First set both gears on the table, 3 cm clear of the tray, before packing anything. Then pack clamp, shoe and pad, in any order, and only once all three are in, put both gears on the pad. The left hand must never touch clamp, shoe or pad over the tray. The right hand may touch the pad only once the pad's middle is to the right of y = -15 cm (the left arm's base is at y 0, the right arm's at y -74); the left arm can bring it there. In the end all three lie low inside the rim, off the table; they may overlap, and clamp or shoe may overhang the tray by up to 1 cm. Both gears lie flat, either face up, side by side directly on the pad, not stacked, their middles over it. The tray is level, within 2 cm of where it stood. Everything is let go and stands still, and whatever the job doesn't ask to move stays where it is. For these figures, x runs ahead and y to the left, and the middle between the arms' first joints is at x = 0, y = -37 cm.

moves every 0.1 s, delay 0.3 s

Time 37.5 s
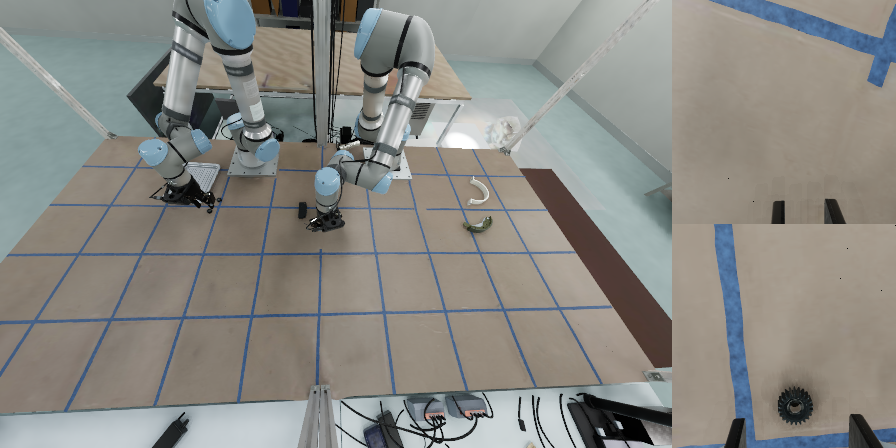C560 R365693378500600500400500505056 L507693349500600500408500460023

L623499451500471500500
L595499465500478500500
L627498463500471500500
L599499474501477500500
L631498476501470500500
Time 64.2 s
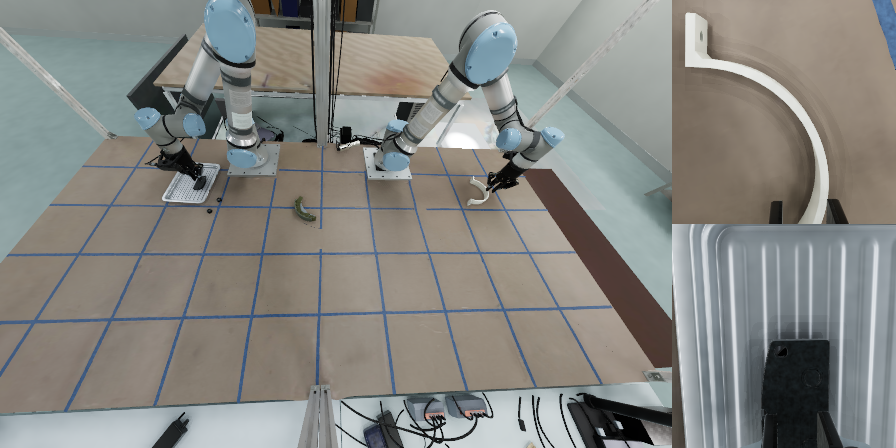C560 R342694418500600500400500504024 L710689415500600500594501466026

R511498476500496500500
R517497466501494500500
R524497456501492500500
R532496447501490500500
R541496440500489500500
R551495434500488500500
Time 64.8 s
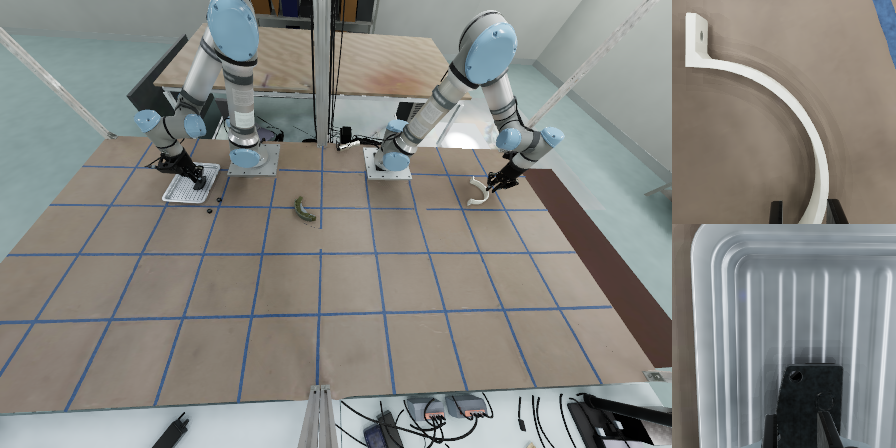C560 R345693412500600500400500500024 L710689415500600500594501466026

R562495430500487500500
R574495429500486500500
R586495430500485500500
R597495433500484500500
R608496439500484500500
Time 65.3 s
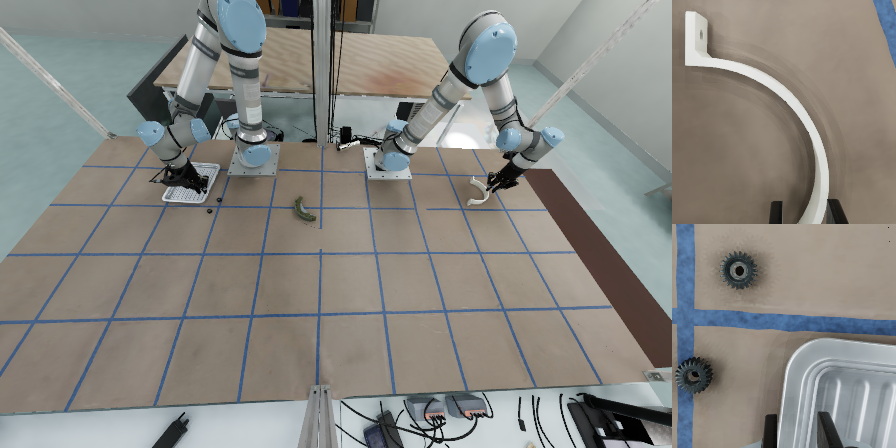C560 R359692393500600500401500488024 L710689415500600500594501466026

R617496446501484500500
R625497456501484500500
R597498470501487500500
R601498479500487500500
R604498487500487500500
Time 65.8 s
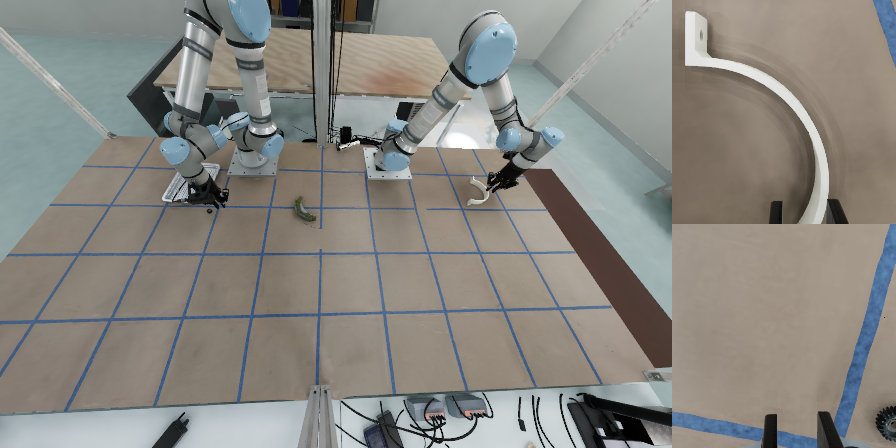C560 R390690374500600500404500472024 L710689415500600500594501465026

R613498494500487500500
R620498502500487500500
R620499510500487500500
R614499518500487500500
R605499523500488500500
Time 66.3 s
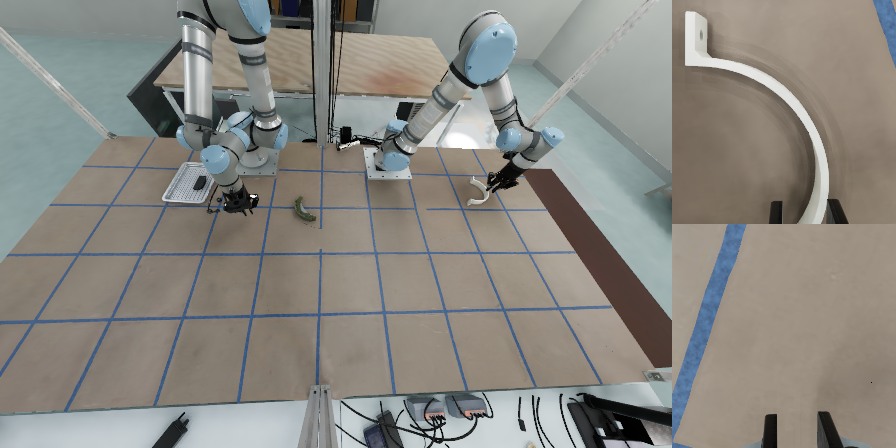C560 R422689369500600500409500459024 L710689415500600500594501465026

R593500526500490500500
R579500526500491500500
R562500524500493500500
R545500519500495500500
R528500513500497500500
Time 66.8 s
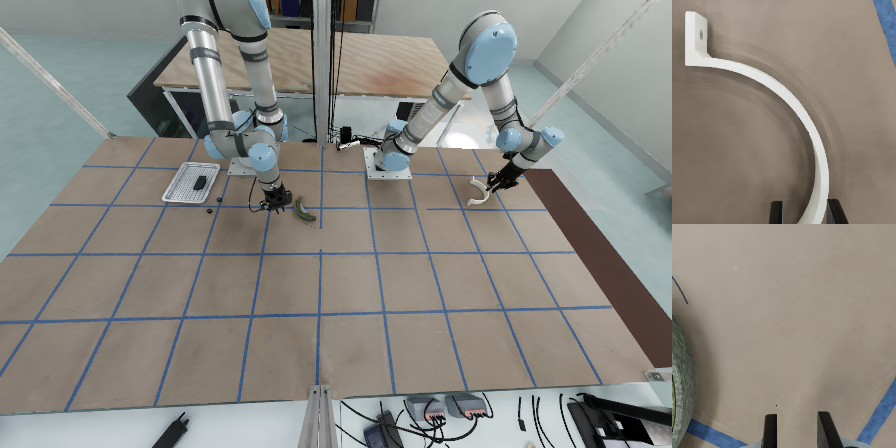C560 R456689375500600500415500447024 L710689415500600500594501465026

R516500507
R508500504
R504501502
R502501501
hold
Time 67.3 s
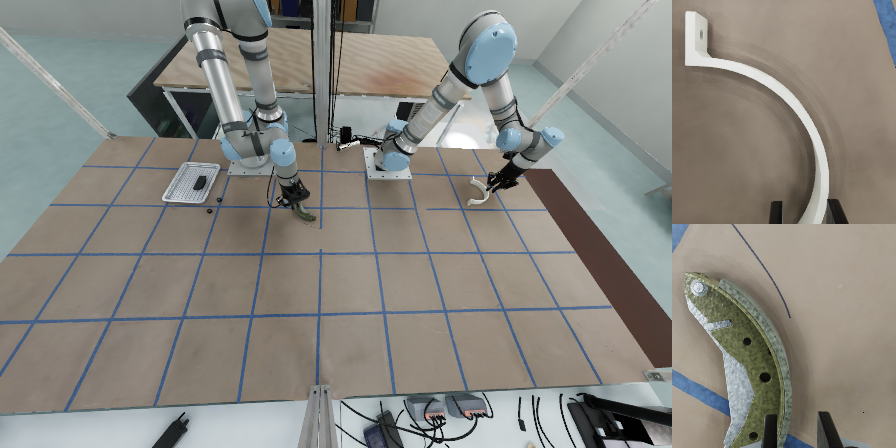C560 R465689379500600500417500444024 L710689415500600500594501465026

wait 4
R501503498 L505503500
R502506496 L509507499
R502509496 L511512499
R503511495 L512515498500501500500
R502510497 L509513499
R501510498 L507514499
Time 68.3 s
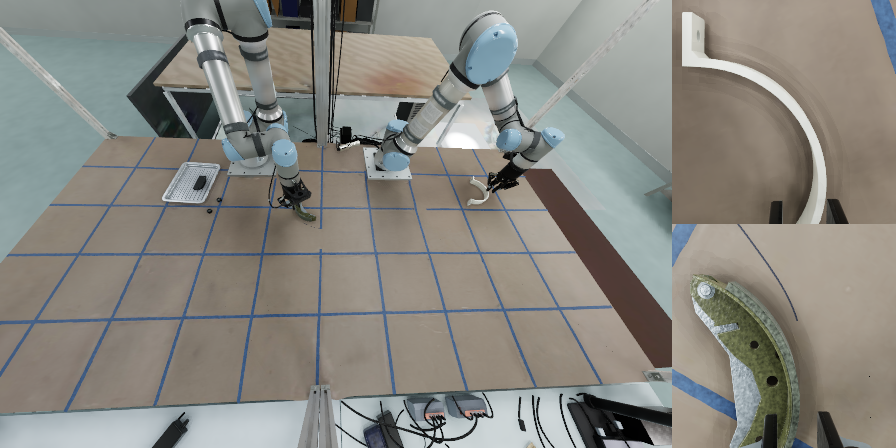C560 R466690379500600500417500444024 L711690415500600500594501466026

R501510499 L504514499
R500509500 L503514500
R500511501 L502514500
R500512501 L500514500
R500511501 L499513500
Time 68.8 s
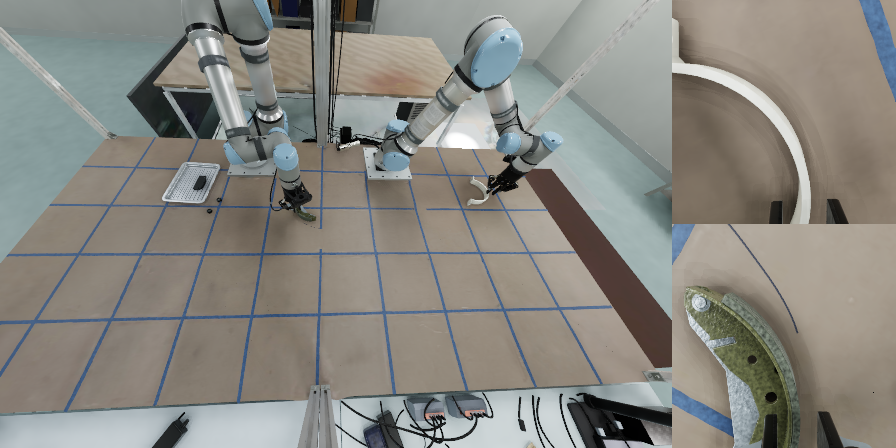C560 R466693378500600500417500444024 L713694415500600500594501465026

R500510501 L499511500
R499509501 L499510500
R499506501 L499507500
R499504501 L499505500
R499502501500500500476 L499503500500500500474
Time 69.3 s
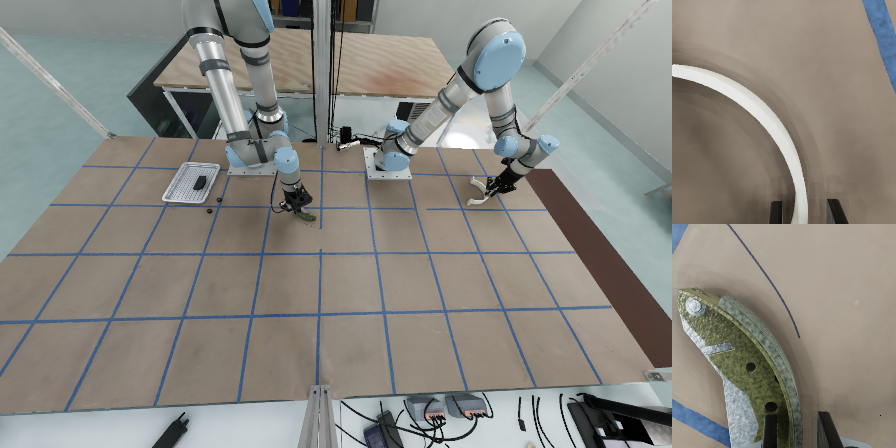C560 R467696378500600500417500444024 L714697415500600500594500465026

R499501501500500500476 L499502500500500500474
R499501501500500500476 L499501500500500500474
hold
R499497501500500500487 L499497500500500500487
R500493501500500500492 L499494500500500500492
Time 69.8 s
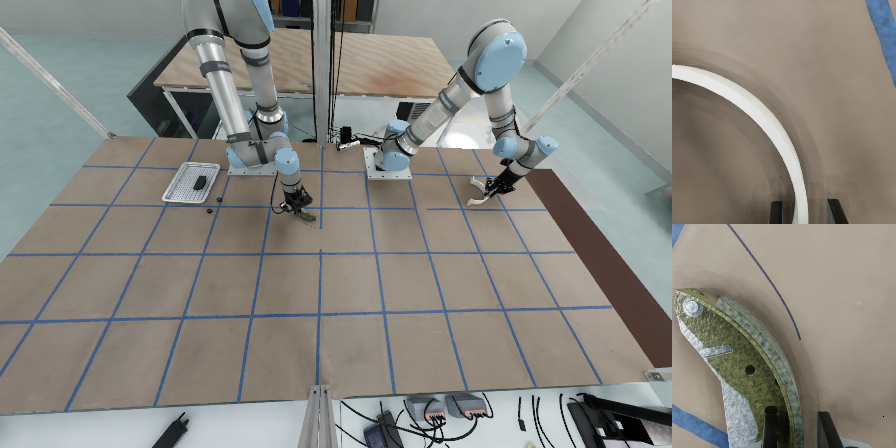C560 R466697378500600500417500444011 L714698415500600500594500465010

R500489501500500500492 L499490500500500500492
R500485500500500500492 L499486500500500500492
R501483499 L500483500
R501481498 L501481500
R501485498 L502484500
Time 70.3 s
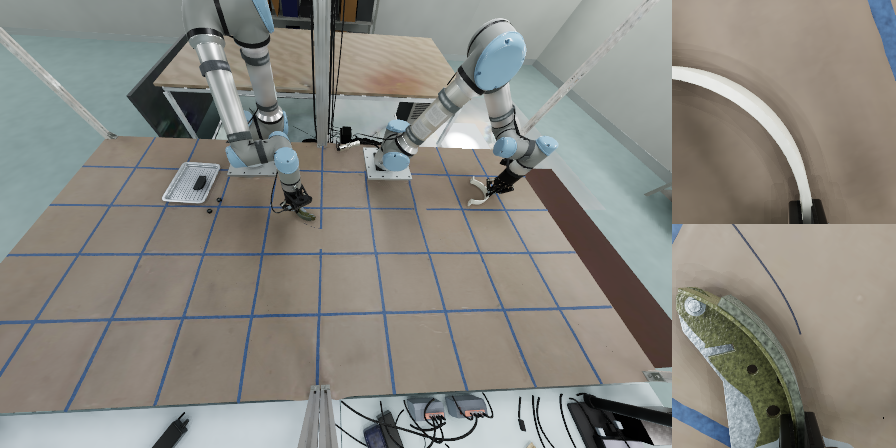C560 R466696378500600500417500444009 L713697415500600500594501465007

R501489498 L502488500
R501493499 L502492500
R501495499 L502494500
R501497499 L502496500
R501498499 L501497500
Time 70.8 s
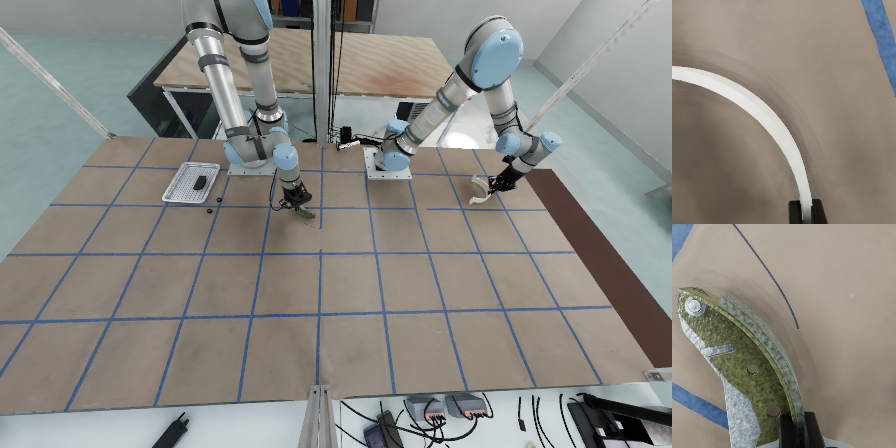C560 R466692378500600500417500444009 L713693415499600500594501465007

L501498500
hold
hold
hold
hold
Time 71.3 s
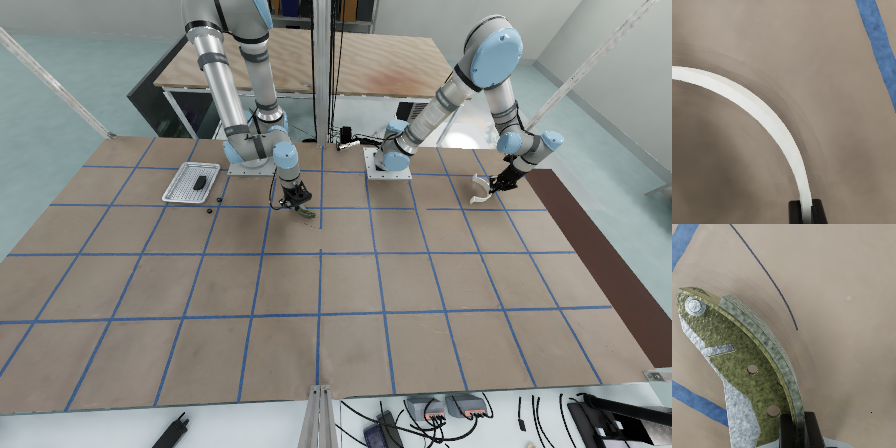C560 R466691378500600500417500444009 L713692415500600500594500465007

hold
R497501499
R489501494500501500491
R477501487501503500491
R461501479501504500491
R445501472501506500491
R428500467501507500491
R411499464500509500491
R395499464500510500491
R380499468500511500491
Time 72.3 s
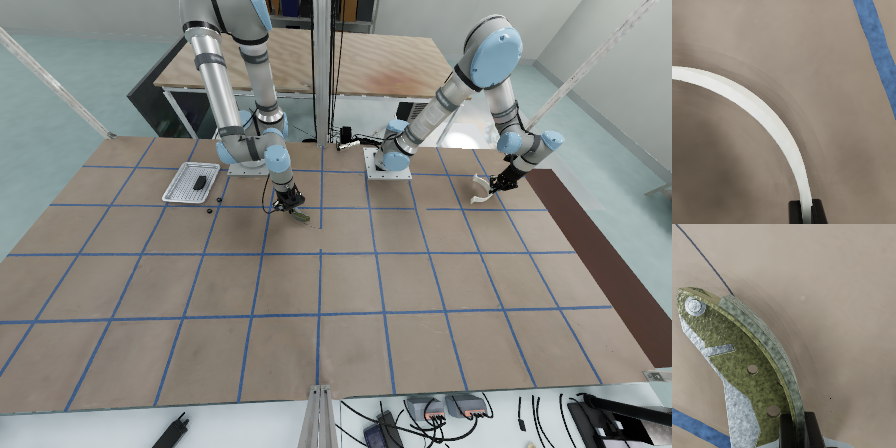C560 R456691372500600500415500447009 L714692415500600500594500465007

R367498474500512500491
R395499483500510500491
R388498492500510500491
R381498502501511500491
R366498512501513500491
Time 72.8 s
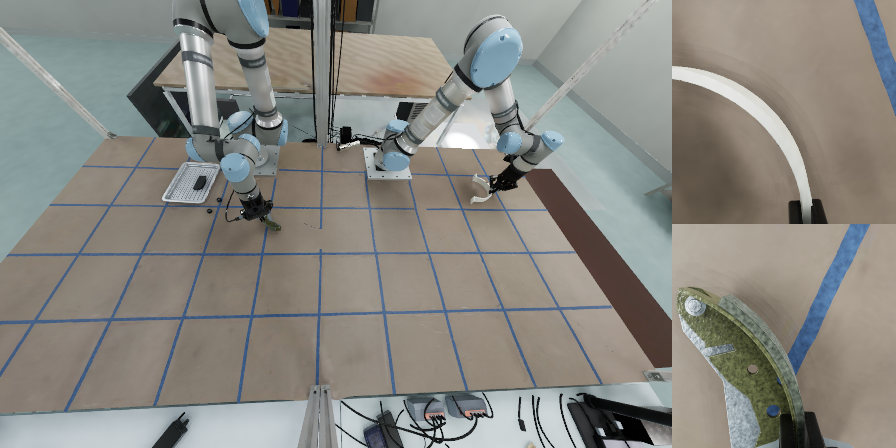C560 R423691361500600500410500457009 L713692415500600500594500465007

R392498513500510500491
R386498524500511500491
R383498535500512499491
R374498549500513499491
R401498543500510499491
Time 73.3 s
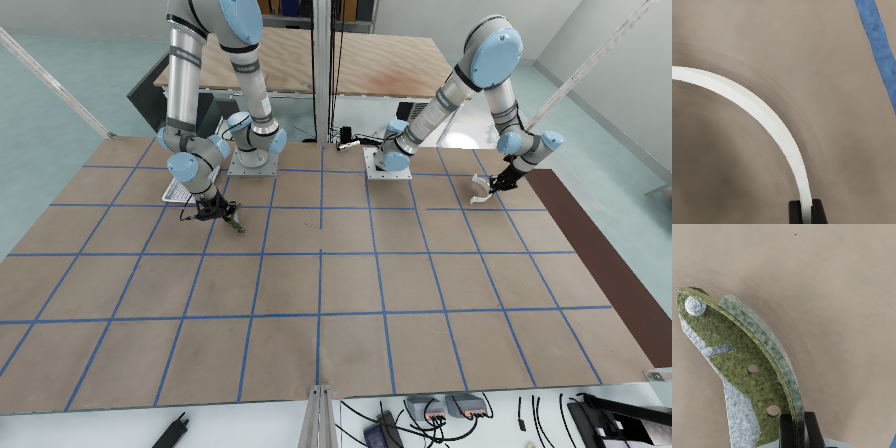C560 R388690362500600501405500467009 L713692415500600500594500465007

R401498553500511500491
R404498562500511500491
R402498573500512500491
R404497583500513500491
R412497588500512500491
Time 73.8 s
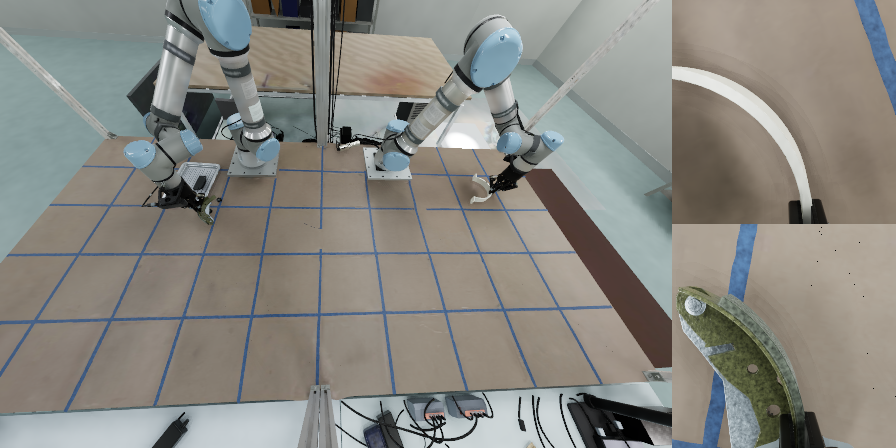C560 R352690376500600501402500480009 L713692415500600500594500465007

R423497589500512500491
R436498586499511500491
R448498579499510500491
R460498569499508500491
R470499556500506500491
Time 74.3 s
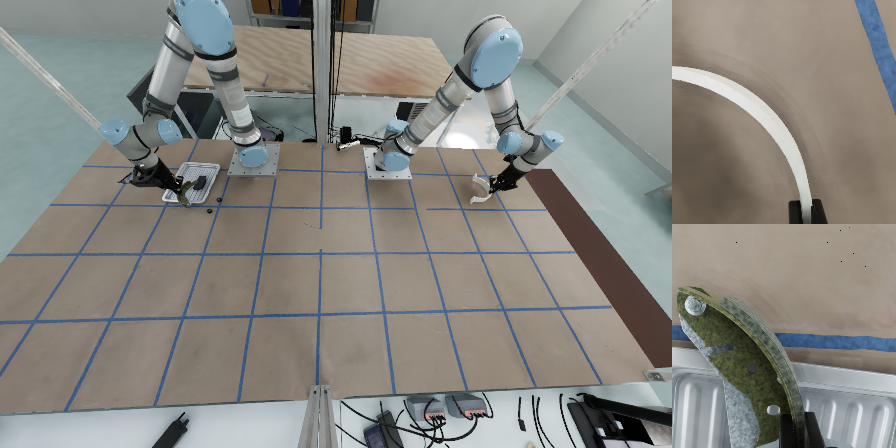C560 R328689398500600501400500491009 L713692415500600500594500465007

R480499541500504500491
R488499526
R494500515
R498500508
R500500504
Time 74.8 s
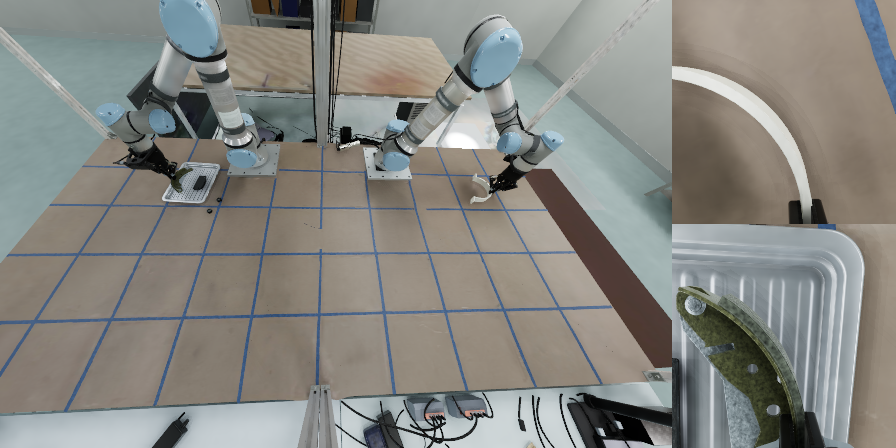C560 R317689416500600500400500498009 L713692415500600500594500465007

R500500502
hold
hold
hold
L499500497500501500492
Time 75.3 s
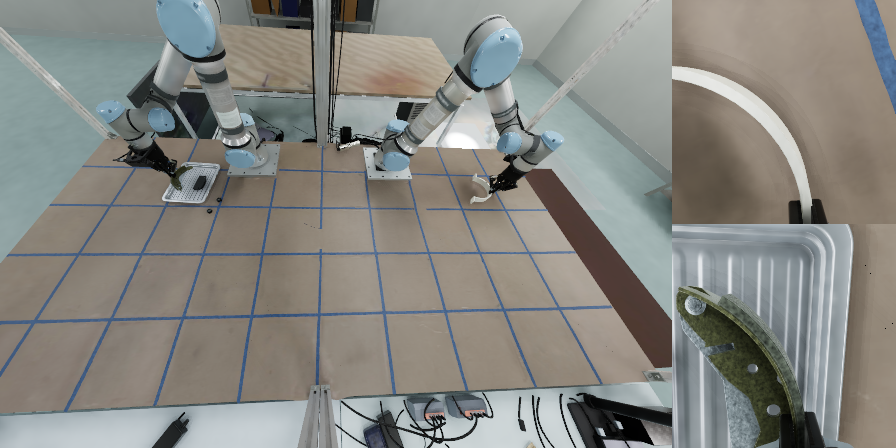C560 R316689418500600500400500499009 L713692415500600500594500465007

L494500487500504500492
L487500472500508500492
L477500454500514500492
L465500435500520500492
L452500417500526500492
L436500401500531500492
L419500389500537500492
L433500412500529500492
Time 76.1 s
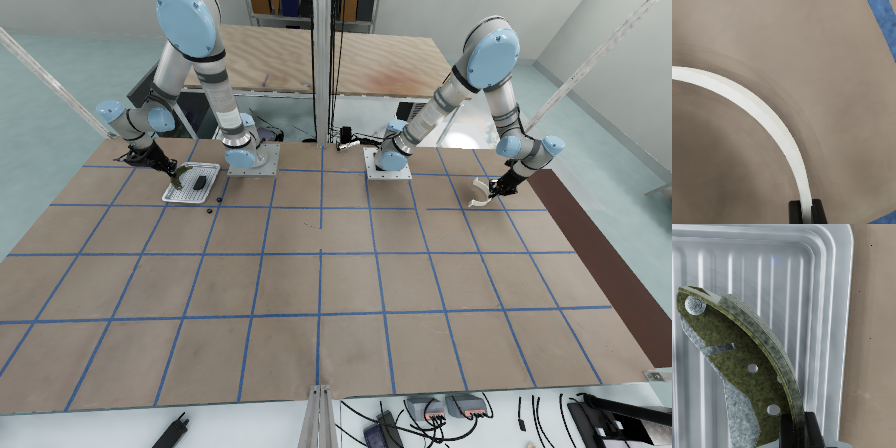C560 R316689418500600500400500499009 L707692402500600500588500453007

L419500407500533500492
L402500404500537500492
L419500423500530500492
L397500416500536500492
L376500414500541500492
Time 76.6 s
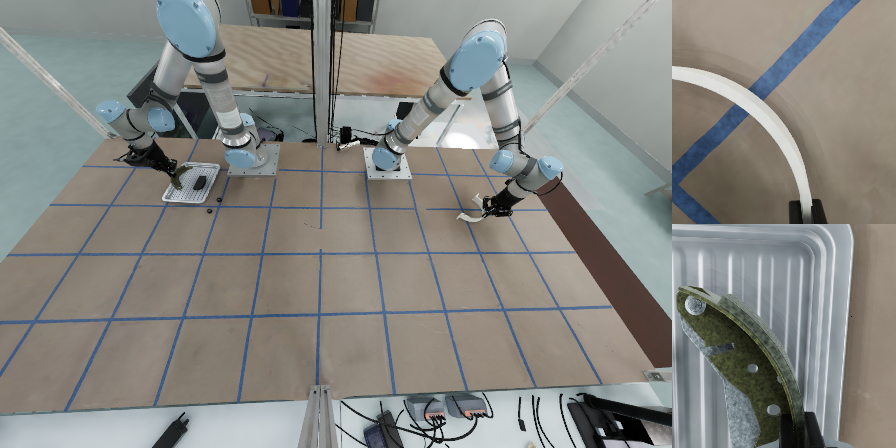C560 R316689418500600500400500499009 L686693373500600500568500426007

L397500432500533500492
L373500430500539500492
L404500451500529500492
L378500449500536500492
L406499464500527500492
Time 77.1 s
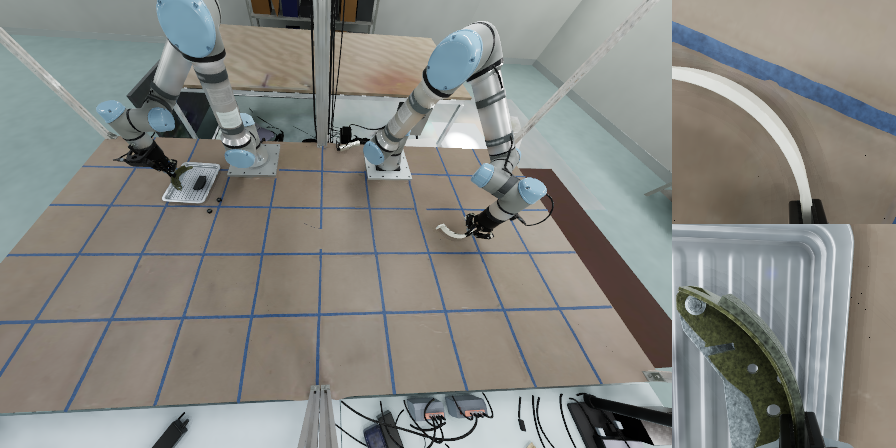C560 R316689418500600500400500499009 L654693348500600500536501407007

L375499462500535500492
L403499473500527500492
L371499475500535500492
L400499483500527500492
L369499488500535500492
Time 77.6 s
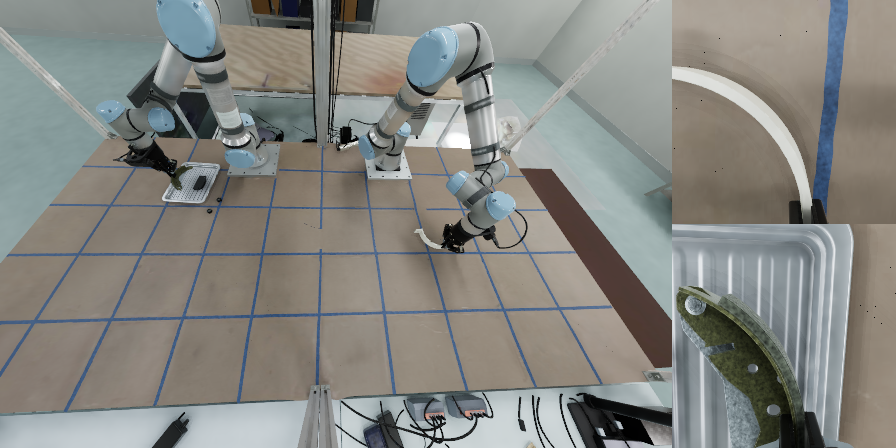C560 R316689418500600500400500499009 L621693334500600501503501400007

L399499493500527500492
L370499500500535500492
L400499503500527500492
L372499513500535500492
L352499527499541500492
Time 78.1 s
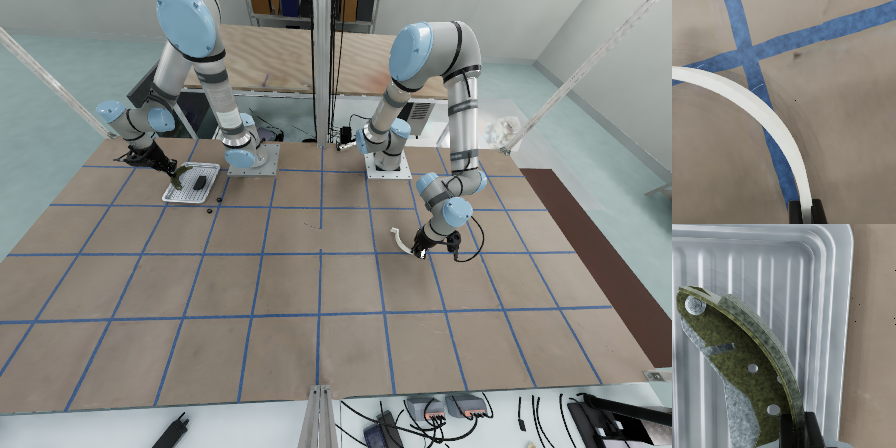C560 R316689418500600500400500499009 L583693330500600501468501405007

L377499525499534500492
L362499539499538500492
L400500532500528500492
L386500546500533500492
L377499559500536500492
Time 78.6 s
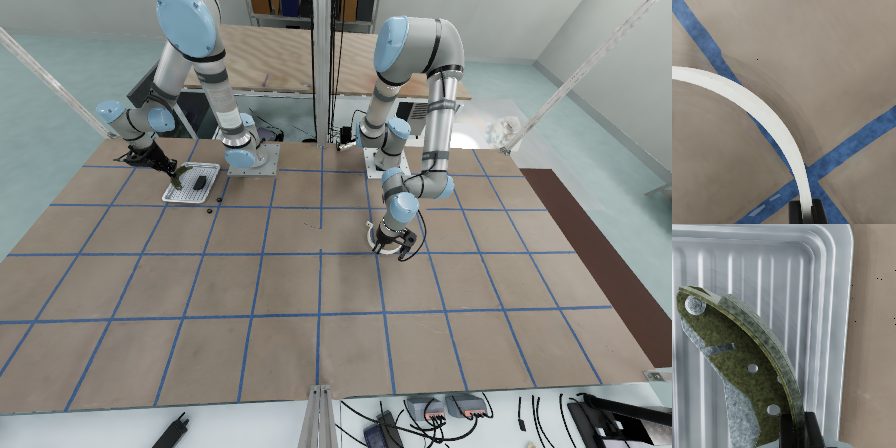C560 R316689418500600500400500499009 L545692335500600500436500423007

L401499551500530500492
L395499562500533500492
L396499570500534500492
L394499580500535500492
L418499565500528500492
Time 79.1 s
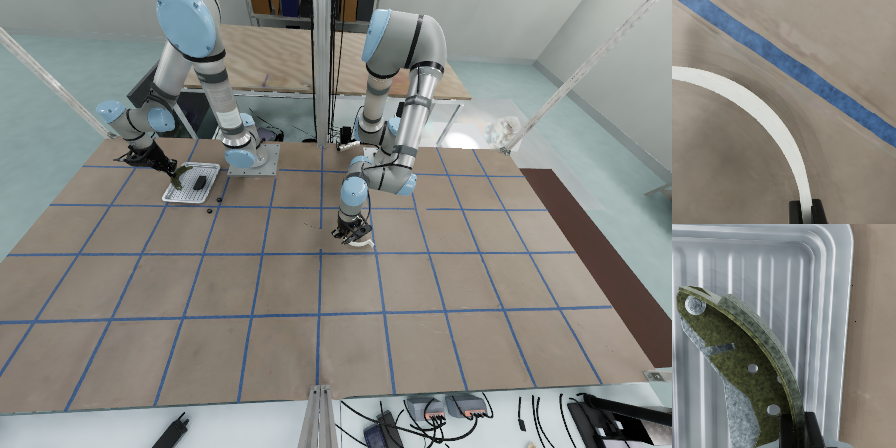C560 R316689418500600500400500499009 L512692350500600501414500448007

L425499566500527500492
L435499564500524500492
L441499562499523500492
L450500555499520500492
L463500542499515500492
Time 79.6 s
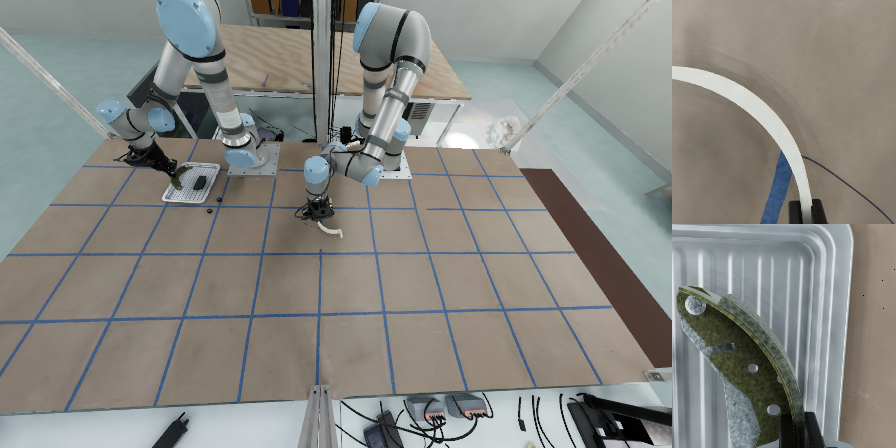C560 R316689418500600500400500499009 L486692370500600501403500477007

L476500528500510500492
L487500517500506500492
L494500509500503500492
L497500505
L499500502
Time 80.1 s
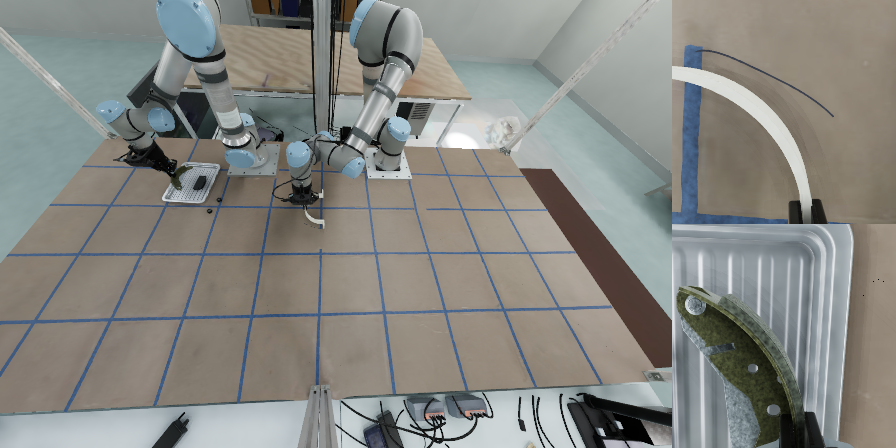C560 R316689418500600500400500499009 L475692382500600500400500491007

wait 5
R500505501 L500503500
R500509501 L500506500
R500514501 L500509500
R501517501 L500512500
R501515501 L500511500
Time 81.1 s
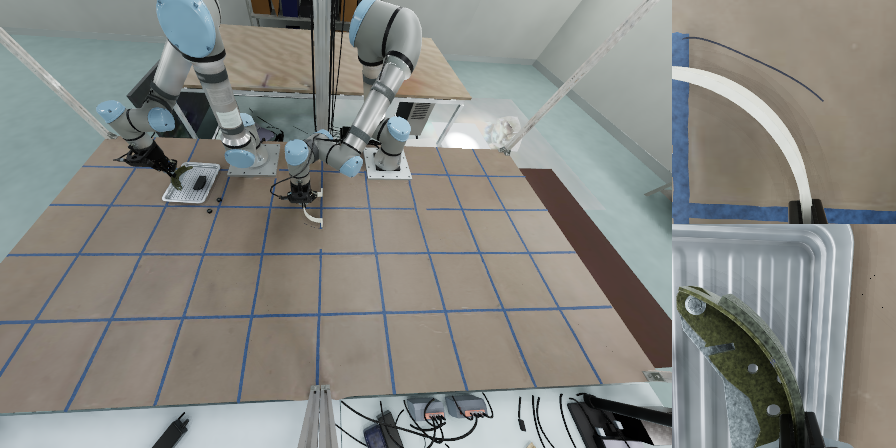C560 R316689418500600500400500499009 L475692383500600500400500492007

R501515501 L500512500
R501514501 L500513500
R501512501 L500511500
R501510501 L500510500
R501508501 L500509500
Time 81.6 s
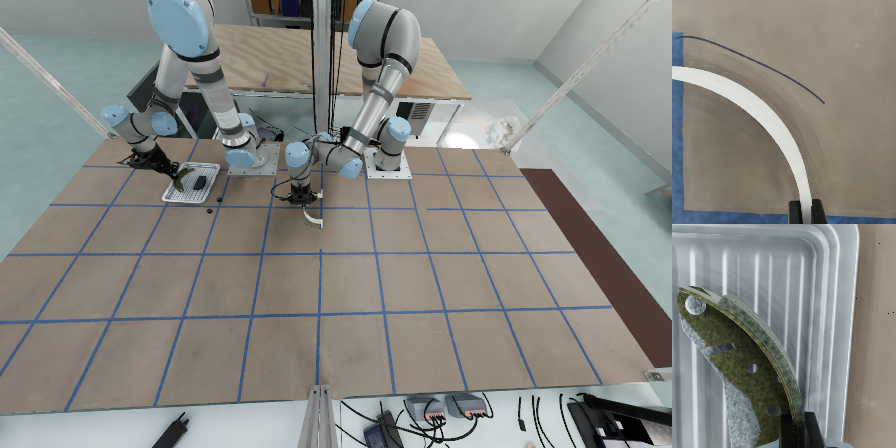C560 R316694418500600500400500499009 L475695382500600500400500492007

R501506500 L500507500
R501504500 L500505500
R501503500500500499514 L500504500500500500514
R501503500500500499509 L500503500500500500510
R501499500500500500509 L500499500500500500510
